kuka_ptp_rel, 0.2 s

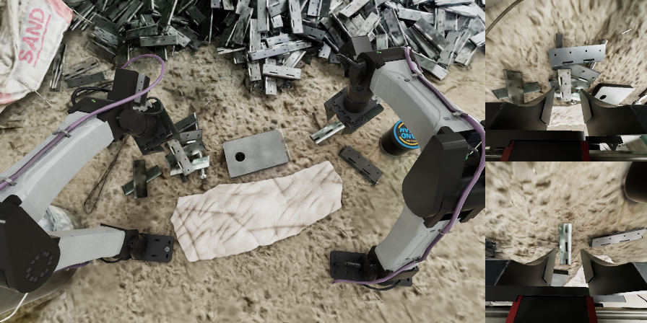R joints 14 118 94 -63 12 65, 379 -223 58, 9 -19 -98, -79 -62 5, 55. L joints -7 86 57 -44 1 -41, 284 248 74, 29 -5 -96, 52 -83 20, 55. Camera 57 -3 716, 28 6 -96, 8 -100 -4

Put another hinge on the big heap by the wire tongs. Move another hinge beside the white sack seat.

R: PTP_REL {A1 -0.13, A2 -0.23, A3 -0.33, A4 0.23, A5 -0.21, A6 -0.02}
R: GRIP(55.4)
L: PTP_REL {A1 -0.05, A2 0.15, A3 0.20, A4 -0.16, A5 -0.08, A6 -0.18}
L: GRIP(55.5)
